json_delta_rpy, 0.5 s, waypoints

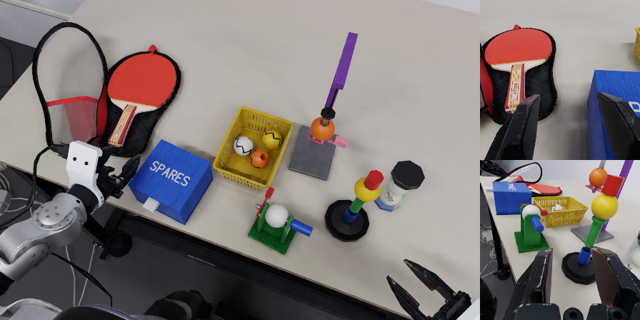R 279 -216 133, 45 89 -11, 89 -43 16, 32. L 282 271 99, 95 7 -32, 7 -100 0, 47. Camera 74 -59 687, 43 21 -88, 44 -90 0

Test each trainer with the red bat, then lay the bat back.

{"right": {"position": {"x": 0.1, "y": 0.3, "z": 0.0}, "rotation": {"roll": 0.0, "pitch": 0.0, "yaw": 0.1}}, "left": {"position": {"x": 72.5, "y": 79.0, "z": -21.9}, "rotation": {"roll": -2.1, "pitch": 17.3, "yaw": 6.9}, "grip": 0.57}}
